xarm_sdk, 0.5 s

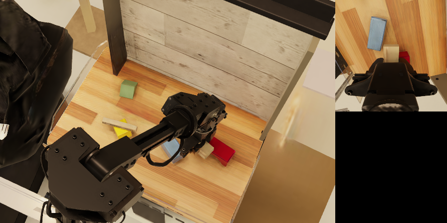R 286 -96 68, -1 0 -100, 95 -31 -1, 25. Camera 9 -160 886, 35 16 -92, 42 -91 0
arm.set_servo_cartesian([285.8, -95.7, 67.8, -179.5, 0.1, 72.0])
arm.set_gripper_position(408)

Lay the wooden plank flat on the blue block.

arm.set_servo_cartesian([277.7, -59.8, 69.8, -180.5, 0.0, 64.5])
arm.set_gripper_position(231)
